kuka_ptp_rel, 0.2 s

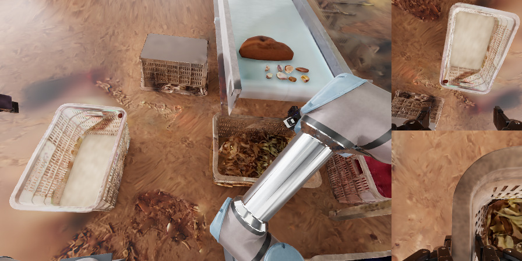R joints 42 -45 99 -158 -77 -129, 607 -670 262, 33 -2 -94, -94 11 -33, 35. L joints 73 -127 111 -102 -82 -16, 373 348 762, 49 0 -87, -3 100 -2, 88. Camera 92 -35 1102, 50 -11 -86, -11 -99 6

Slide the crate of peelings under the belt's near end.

R: PTP_REL {A1 0.04, A2 0.14, A3 -0.04, A4 -0.28, A5 -0.03, A6 0.04}
R: GRIP(0.0)
